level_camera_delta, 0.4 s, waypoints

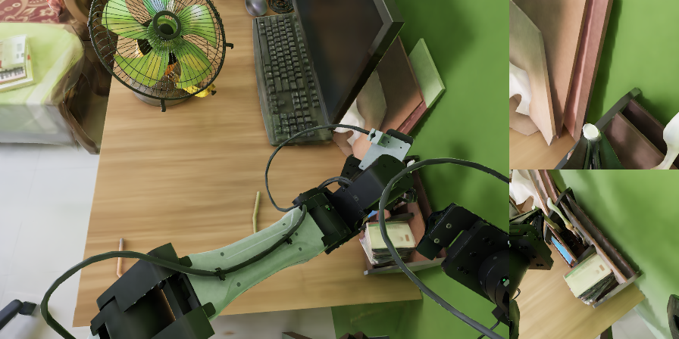R 283 379 85, 25 78 57, 85 10 -51, 98. L 265 519 264, 62 41 67, 78 -21 -59, 5. Camera 675, 3 90 43, 100 -3 0

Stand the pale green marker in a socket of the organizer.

R500500500500498499501 L499499498502501499495
